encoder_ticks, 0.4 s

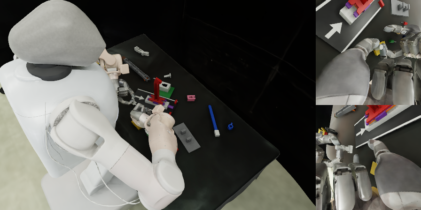R joints 44 -57 11 105 105 -48 -23, 305 -20 77, 56 77 -29, 80 -60 -5, 40, tips -49 -72 200, -45 -121 199, -22 -78 97, -3 -80 91, 16 -85 80. L joints 76 -58 -16 113 129 -45 -8, 297 38 101, 52 -71 -48, -81 -59 0, 9, tips -39 87 191, -39 106 192, -25 78 97, -3 80 93, 15 86 83. Camera -18 -594 950, 36 49 -79, 80 -61 -1
2545,1400,2177,3244,3246,1497,1784,40,-49,-72,200,-45,-121,199,-22,-78,97,-3,-80,91,16,-85,80,2910,1384,1864,3334,3512,1539,1952,9,-39,87,191,-39,106,192,-25,78,97,-3,80,93,15,86,83

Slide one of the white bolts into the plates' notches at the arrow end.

2545,1400,2177,3244,3246,1497,1784,43,-49,-72,200,-45,-121,199,-22,-78,97,-3,-80,91,16,-85,80,2859,1413,1915,3270,3586,1606,1996,0,-39,87,191,-39,106,192,-25,78,97,-3,80,93,15,86,83
